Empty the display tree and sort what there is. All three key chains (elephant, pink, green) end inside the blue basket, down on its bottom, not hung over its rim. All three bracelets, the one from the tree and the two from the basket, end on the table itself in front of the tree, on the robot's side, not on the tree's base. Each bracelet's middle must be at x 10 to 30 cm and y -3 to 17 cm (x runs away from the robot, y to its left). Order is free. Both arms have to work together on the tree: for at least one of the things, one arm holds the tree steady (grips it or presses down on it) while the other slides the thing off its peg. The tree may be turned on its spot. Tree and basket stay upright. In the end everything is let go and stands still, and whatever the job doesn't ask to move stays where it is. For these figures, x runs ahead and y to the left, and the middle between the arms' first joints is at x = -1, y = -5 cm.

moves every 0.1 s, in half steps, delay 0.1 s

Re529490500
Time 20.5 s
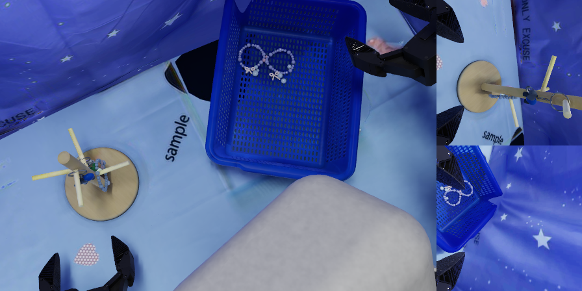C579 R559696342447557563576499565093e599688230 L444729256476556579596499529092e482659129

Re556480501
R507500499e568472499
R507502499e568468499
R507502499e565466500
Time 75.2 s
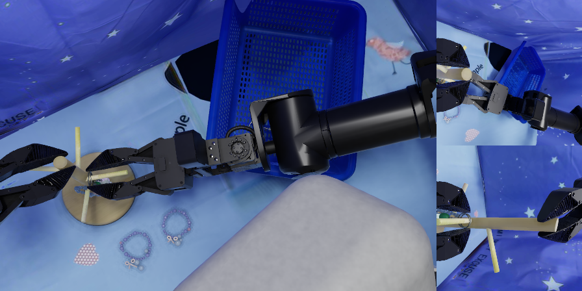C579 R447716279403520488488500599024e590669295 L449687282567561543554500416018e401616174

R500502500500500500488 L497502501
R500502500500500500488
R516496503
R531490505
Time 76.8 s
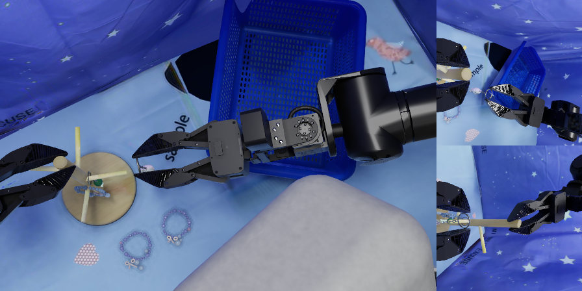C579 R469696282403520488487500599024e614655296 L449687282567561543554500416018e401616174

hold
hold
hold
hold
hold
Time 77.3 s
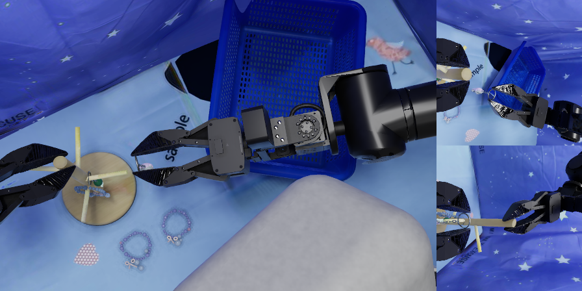C579 R470695282403520488487500599024e615653296 L449687282567561543554500416018e401616174

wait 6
R523484508502500486490 L496502498
R547468517503500473490 L495502498
R536456518505500483490 L495502498501500498490
R535482524505500485490 L495502496
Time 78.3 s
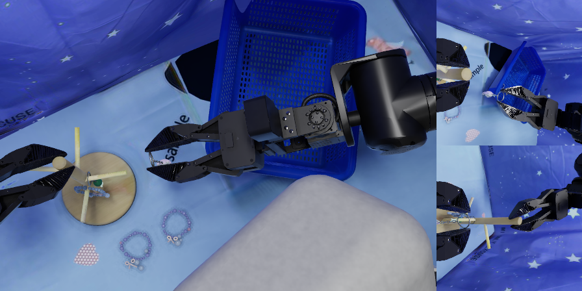C579 R476693284406532488488501599024e620646297 L448687282567561543554500416018e401616173

R548510534503500477490 L495502496
R548510541505500478490 L497502497503500499490
R543512541504500480490 L497502497
R545522542504500480490 L495502496
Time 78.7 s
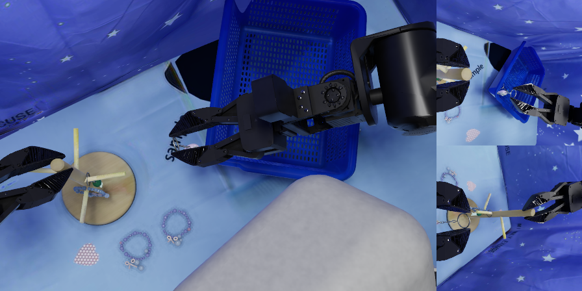C579 R485695290412547489488501599024e625638297 L448687281567560543554501416018e401618172

R547528547504500480490 L495502496
R527516532503500488490 L497502497
R527514532503500488490 L497500497501500498490
R539526535502500481490 L497500497
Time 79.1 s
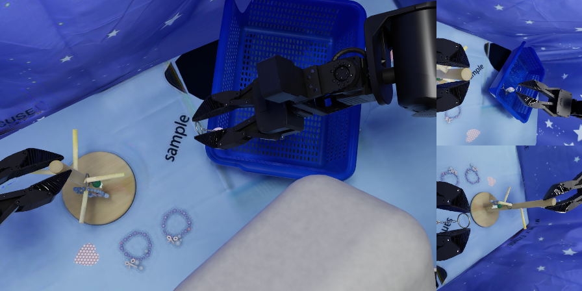C579 R493700297419558490488500599024e627633296 L447687281567559544554501416018e401619171

R548530550505502478490e507496494 L497502497503500499490
R526514531503500488490e504502495
R527516532502500490490
R542528538504500482490
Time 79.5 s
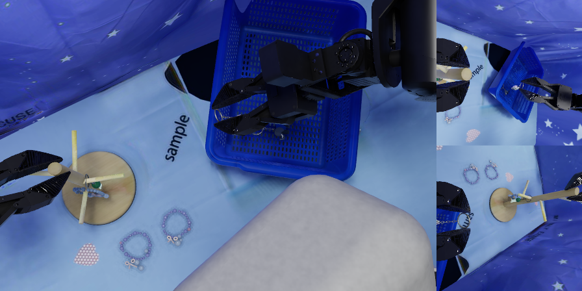C579 R501705303427567490488501599024e628632296 L447687280568559544554502416018e402620170

R550532550505502478490
R525514533503500488490
R525520533504500486490
R537534536504500480490
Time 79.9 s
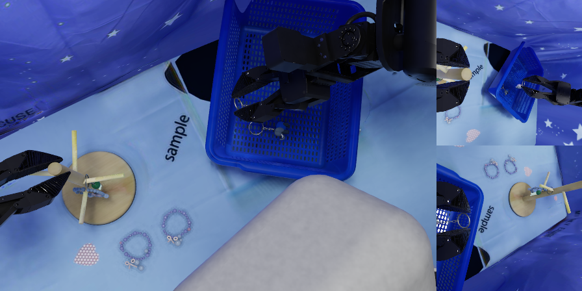C579 R509711310436576492488501599024e627631296 L447687280568559544554502416018e402620169

R542540543503500477490
R537548536503500473490
R529556533505500469490
R513538519504498480490
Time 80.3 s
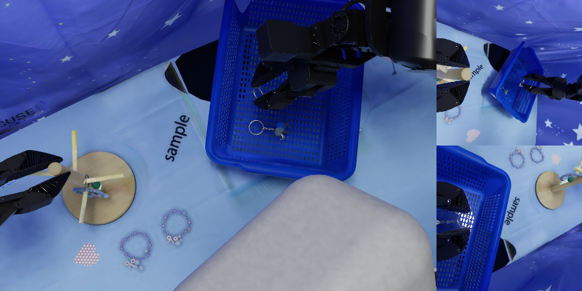C579 R518720317452587494489501599024e623633300 L447687280568559544554502416018e402620169

R509536515503498477490e455528522
R512548516505500469490e434536530
R499550508505498469490
R499548508505498469490
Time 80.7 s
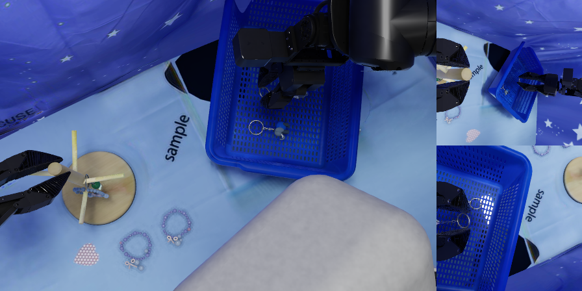C579 R522730320470595496488500599024e612638305 L447687280568558544554502416018e402620169

R495532507503500479490
R493528506502500490490
R498528505503500493490
R499528502501500492490
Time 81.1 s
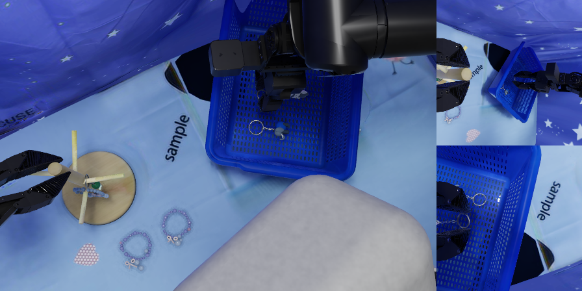C579 R522737321483599498488500599024e601643309 L447687280568558544554502416018e402620169

R499524502
R499518502502500496490
R500516500e486494507
R497514501501500498490e485490509
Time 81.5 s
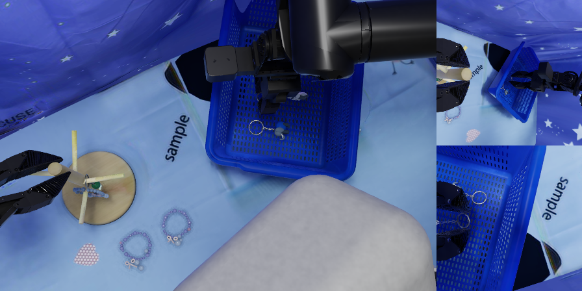C579 R522741321487599499488500599024e597644310 L447687280568558544554502416018e402620169

R502512505500500496490
R497510503
R496512500501500498490
R497508501
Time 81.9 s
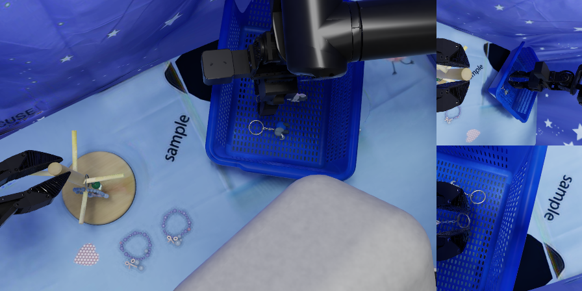C579 R522743321489599498488500599024e595643311 L447687280568558544554502416018e402620169

R499504502
Re494492504
Re494492504
hold
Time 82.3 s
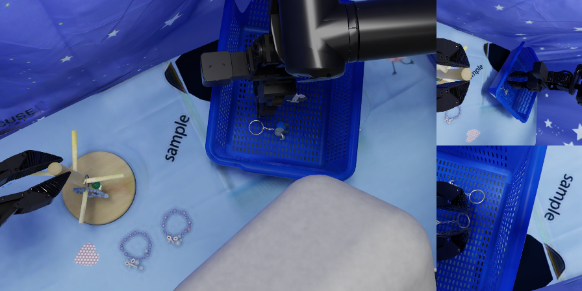C579 R522744321489599499488500599024e594643311 L447687280568558544554502416018e402620169

hold
hold
R498500499500500500514
R498500499500500500513
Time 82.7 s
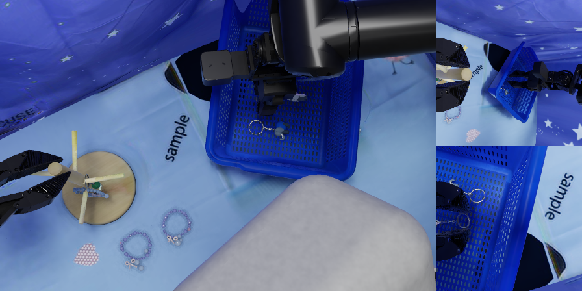C579 R522744321489599499488500599025e594643311 L447687280568558544554502416018e402620169

R498500499500500500511
R500500500500500500505
hold
hold
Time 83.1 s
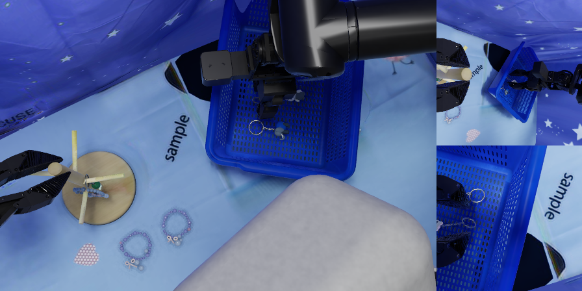C579 R521744321489599499488499599036e595642311 L447687280568558544554502416018e402620169

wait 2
R499462497498500514500
R497422497495500531500
R489412495496500538500
R477422483496500538500
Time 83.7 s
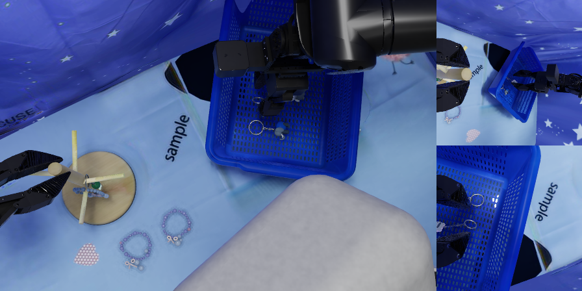C579 R520735320475597497488500599036e605639309 L447687280568558544554502416018e402620169

R465444465495500535500
R459458460495500531500
R467474466495500522500
R464480467497500521500
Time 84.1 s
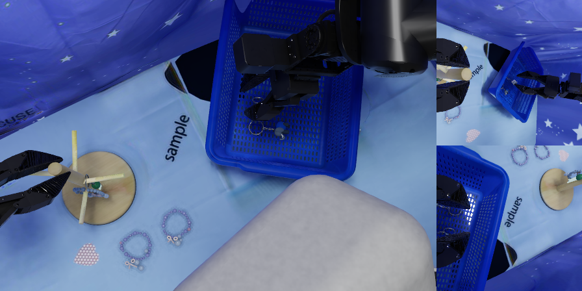C579 R513723314453588494488500599036e617635303 L447687280568558544554502416018e402620169

R452480459498500525500
R454484456496500524500
R456484456496500524500e513526481
R452482455496500524500e511528481
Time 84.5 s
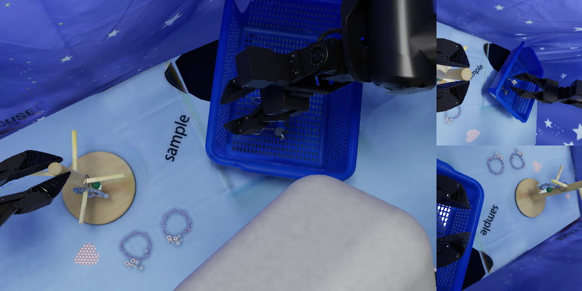C579 R503719307438578493488500599036e620637301 L447687280568558544554502416018e402620169

R455484458497500523500
R453482457498500525505
R448480455497500527505
R455488454497498523500
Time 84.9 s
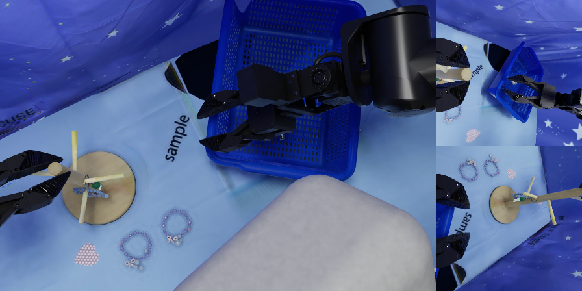C579 R492714299424565492489500599038e622642298 L447687280568558544554502416018e402620169

R455488454497498523500
R450486454496500524500
R454488456497500523500
R452494459496500524500
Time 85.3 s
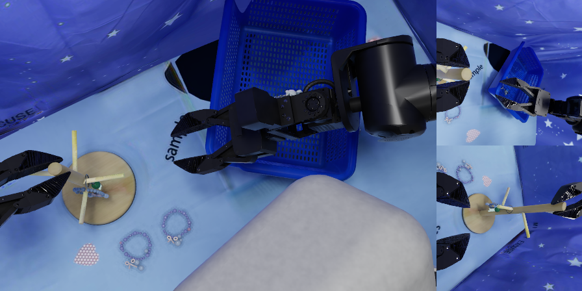C579 R482710290414550490488500599040e620648296 L447687280568558544554502416018e402620169

R453500464496500524500e482556477
R460506467496500520500e481554474
R478502481497500512500
R482508492500500511500
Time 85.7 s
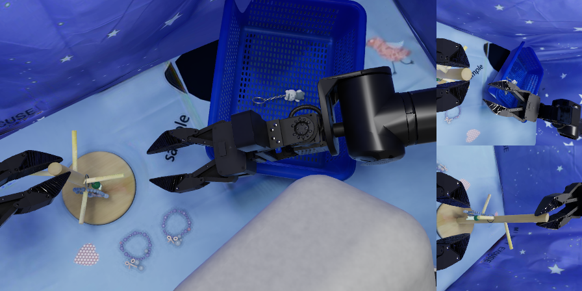C579 R473709283407535489488501599040e616658292 L447687280568558544554502416018e402620169

R478512495499500513500
R478518490498500510500
R484516491499500506500
R486512492499500506500
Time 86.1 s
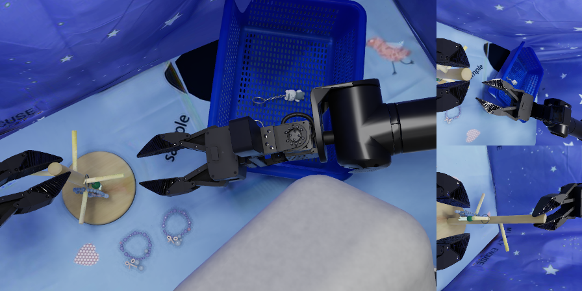C579 R469710282404527489488500599040e613663290 L447687280568558544554502416018e402620169

R490510493499500506500
R492510494
R492508494500498504500
R490506493499498506500
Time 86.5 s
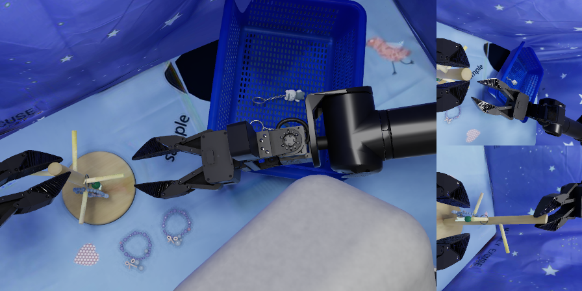C579 R467712282403523489489500599040e611666289 L447687280568558544554502416018e402620169

R492510494
R495506496
R497502497
hold
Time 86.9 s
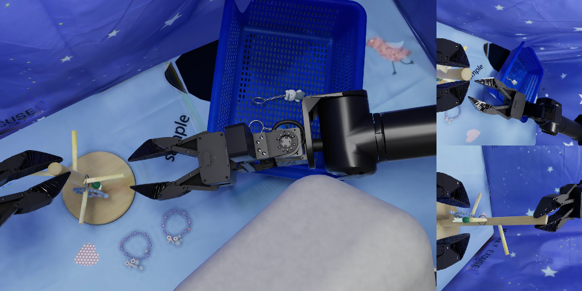C579 R465713281403522489488501599040e609667288 L447687280568558544554502416018e402620169

hold
hold
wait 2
R472506494501500503500
R442512492
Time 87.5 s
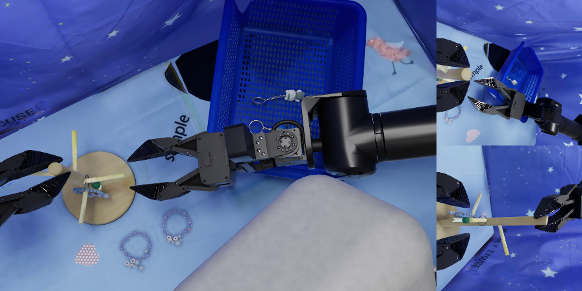C579 R464713281403521488488500599040e608668288 L447687280568558544554502416018e402620169

R445508491
R444510497
R435514498
R453506497
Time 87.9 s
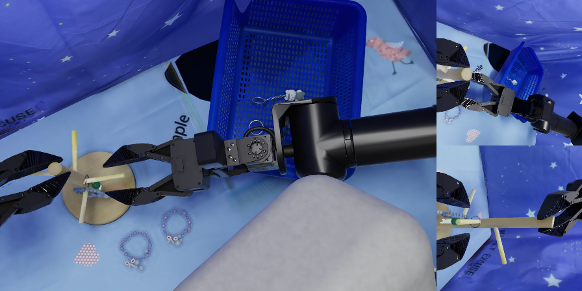C579 R453716279403521488488500599040e598673288 L447687280568558544554502416018e402620169

R473504501e479514488
R479506504e483514488
R484500502499502502471
R495498502500502500471
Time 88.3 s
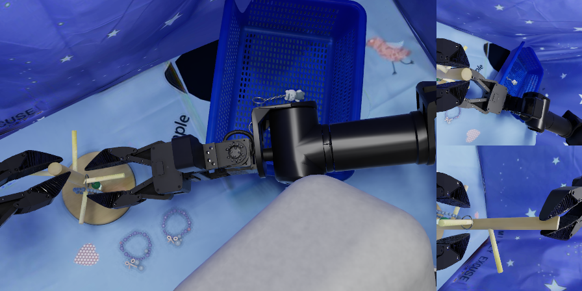C579 R446717278403520488488500599037e592677286 L447687280568558544554502416018e402620169

R500500504500502500477
R501498498500500500490
R501498498500500500490
R501500498500500500490
R515492500
R532486501
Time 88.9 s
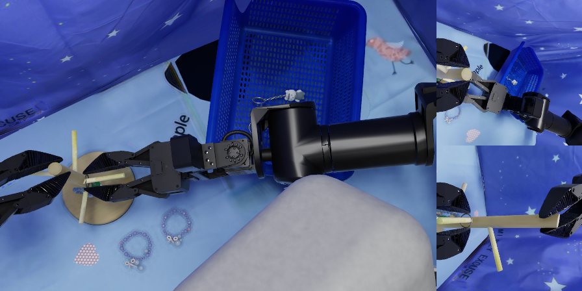C579 R446717279403520489489500599022e593676286 L447687280568558544554502416018e402620169

R554486506
R568484510
R551488509
R549488508
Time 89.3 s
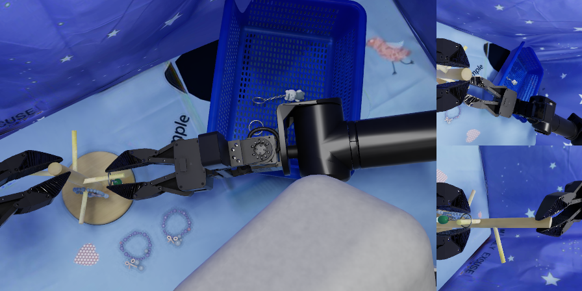C579 R457715279403521489489499599022e602672287 L447687280568558544554502416018e402620169

R558484506
R552490510
R529468504
R514442502
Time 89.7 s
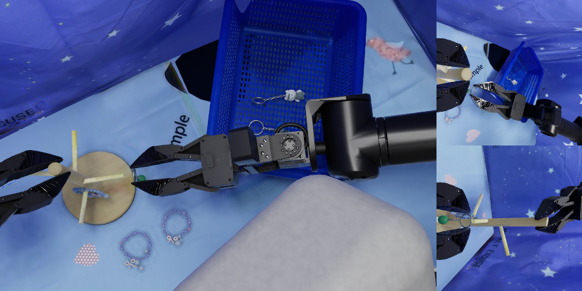C579 R467712280403521489489500599022e611667287 L447687280568558544554502416018e402620169

R510430507
R509430509e525476502
R506456507e517490497
R501480503
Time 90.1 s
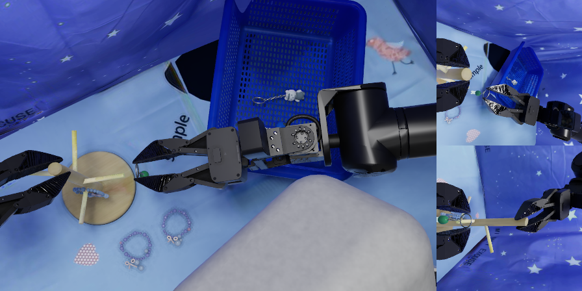C579 R469701281403521489489500599022e616663288 L447687280568558544554502416018e402620169

hold
hold
hold
hold
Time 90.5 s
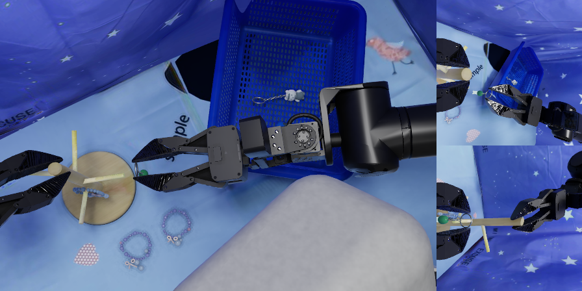C579 R469700281403520489489500599022e617662288 L447687280568558544554502416018e402620169

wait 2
R522480505501500487490 L500500500498500499527
R543460510502500477490 L500500500498500499527
R537446516505500483490 L500498500501500498523
R535464520506498481490 L480488485506490496510
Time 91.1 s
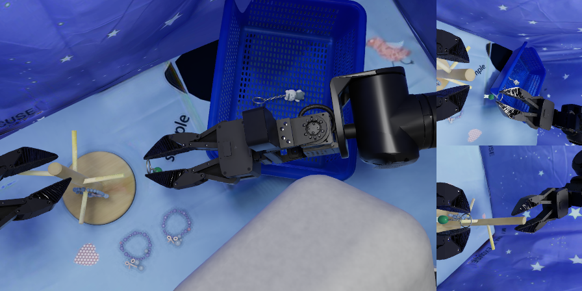C579 R475696282406531489489502599022e621655290 L446689280567559544554501416038e403622168

R541482527506498476490 L456484470507478494500
R535482529506500481490 L460472476510474491500
R535500535505500478490 L470482480511472494500
R542518545505500474490 L476502476511470496500
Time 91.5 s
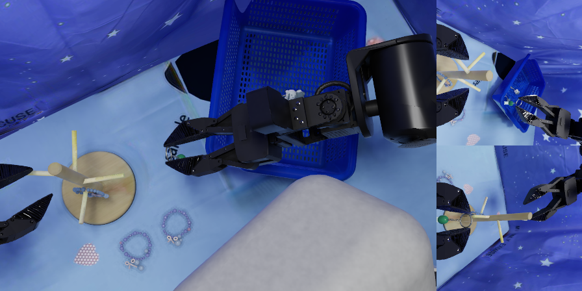C579 R483694286412547489488501599022e624646293 L438688274561557555566502425044e412637155

R531512540506500481490 L487506481509478495500
R526520540505500483490 L499512488509482495509
R531536544503500479490 L506520492508478497509
R532538551503502477490e490504509 L512528488507476494507
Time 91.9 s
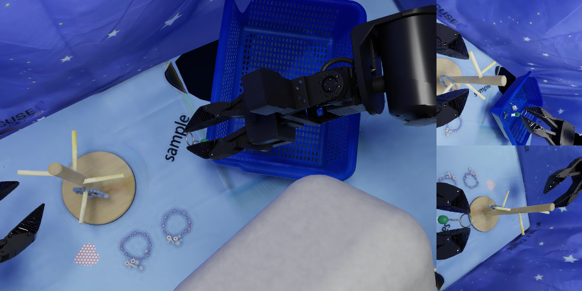C579 R491699294421561490488500599022e624642296 L434692271551553568579504439048e423646144

R531536549503502477490e485508509 L520534489507478494510
R529536548503500479490 L523540493507478494508
R530540551505500478490 L527540494508478492506
R532542551505502478490 L527542494508478492508
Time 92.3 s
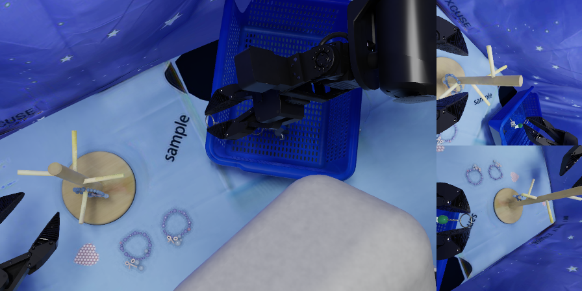C579 R498708303433574491488501599022e621642298 L436701269538549579589504454058e435651137

R532542547503500477490 L527542492507476494507
R533542549503500477490 L529542493507476494505e570526481
R531540549505500478490 L528540495508478492509e570528485
R534544548504500476490 L525540498510476493508
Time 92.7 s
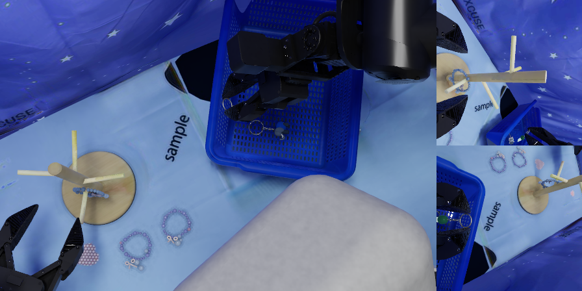C579 R506717312447584493489501599022e617642301 L439712267524545586596504471065e447655132

R532544547503500477490 L521544496509476495506
R531542549503500477490 L525546493508476492509
R535544548504500476490 L522544494508476492507
R534542548504500476490 L521544496508476492505
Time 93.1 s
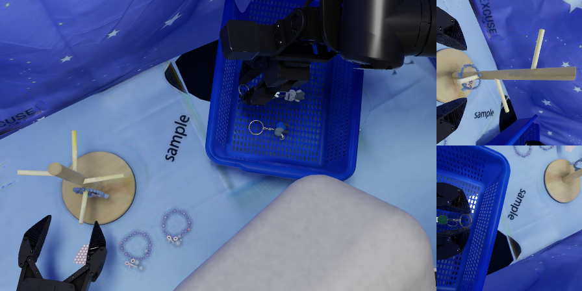C579 R514726321462592495489501599022e611643305 L443722265509540591599502489075e460659131

R534544546504500476490 L513522499504486495500
R533546545504500476490e460508515 L507500505
R531542540503500477490 L499488508
R517526525503500488490 L499488508
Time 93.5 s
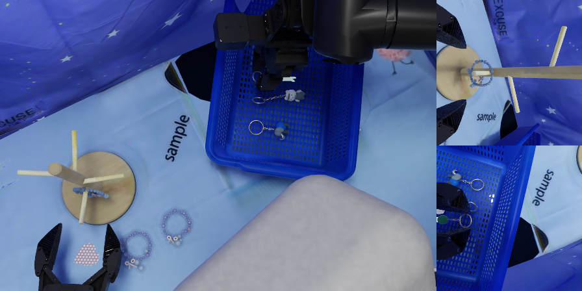C579 R521735330478598497489501599022e603644308 L445728264502539592600500498078e467662131

R506526516503500493490 L499488506
R502532510501500492490 L499488506
R500534504501500494490 L498490505
R502528505502500495490 L498492505
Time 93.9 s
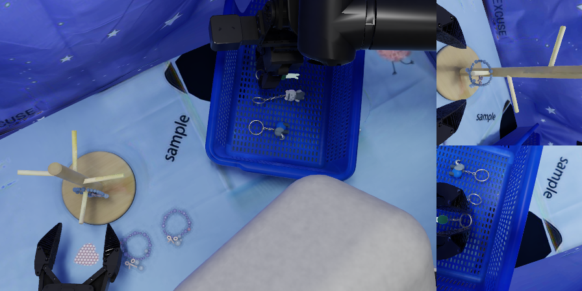C579 R522741332484599498489501599022e599645309 L445727264502539592600500498078e467662131

R502522505 L498492505
R501518503502498496490 L498492505
R502516505 L498492504
R500514504502500496490 L498492504
